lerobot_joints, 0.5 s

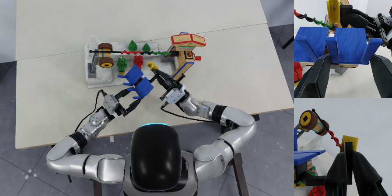R joints -59 -61 74 -12 21 -26 -37, 318 -15 203, 62 71 33, 48 -67 56, 8. L joints -22 79 -47 -22 -67 -32 -17, 260 68 154, 55 -83 12, -84 -54 11, 47. Camera -32 36 1013, 31 -1 -95, -4 -100 0
{"right_j1.pos": -59.1, "right_j2.pos": -60.7, "right_j3.pos": 74.4, "right_j4.pos": -12.5, "right_j5.pos": 20.5, "right_j6.pos": -26.3, "right_j7.pos": -36.8, "right_grip.pos": 9, "left_j1.pos": -22.3, "left_j2.pos": 78.5, "left_j3.pos": -47.2, "left_j4.pos": -21.6, "left_j5.pos": -66.8, "left_j6.pos": -31.6, "left_j7.pos": -17.0, "left_grip.pos": 58}

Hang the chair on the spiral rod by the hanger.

{"right_j1.pos": -58.9, "right_j2.pos": -60.7, "right_j3.pos": 74.4, "right_j4.pos": -12.4, "right_j5.pos": 20.4, "right_j6.pos": -26.4, "right_j7.pos": -36.7, "right_grip.pos": 0, "left_j1.pos": -22.3, "left_j2.pos": 78.3, "left_j3.pos": -47.3, "left_j4.pos": -21.3, "left_j5.pos": -66.6, "left_j6.pos": -31.8, "left_j7.pos": -17.0, "left_grip.pos": 75}
